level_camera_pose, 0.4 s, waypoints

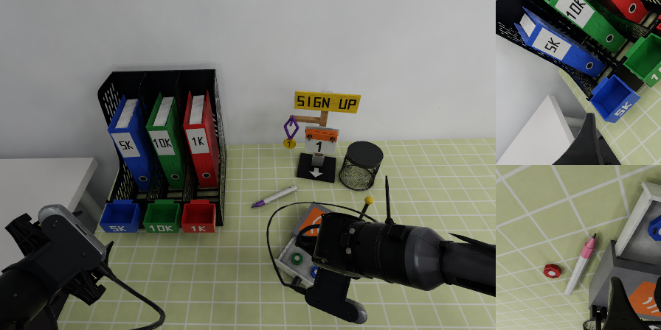R 146 516 220, 23 92 31, -90 8 42, 30. L -263 381 211, 1 54 84, 59 68 -44, 59. Camera 591, -3 74 67, 100 5 0
R536629305523592531410508542030 L434595303501554584559568456059

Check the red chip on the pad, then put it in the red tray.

R565634309502594534400500505030
